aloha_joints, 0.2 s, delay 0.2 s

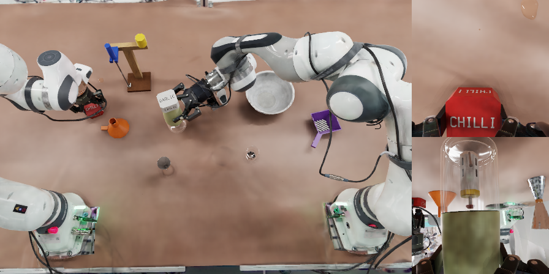R joints 31 47 17 -95 83 120 40, 338 141 137, -48 84 -24, -87 -49 0, 68. L joints -15 15 6 -150 -7 166 -27, 416 479 15, -1 1 -100, 41 -91 -2, 62. Camera -82 9 1055, 33 0 -94, -1 -100 -1
[-0.268, 0.266, 0.109, -2.623, -0.115, 2.894, -0.478, 0.72, 0.548, 0.820, 0.302, -1.659, 1.457, 2.096, 0.700, 0.80]

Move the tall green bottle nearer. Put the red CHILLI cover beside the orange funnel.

[-0.233, 0.261, 0.072, -2.643, -0.146, 2.925, -0.429, 0.25, 0.548, 0.834, 0.304, -1.655, 1.464, 2.077, 0.682, 0.33]
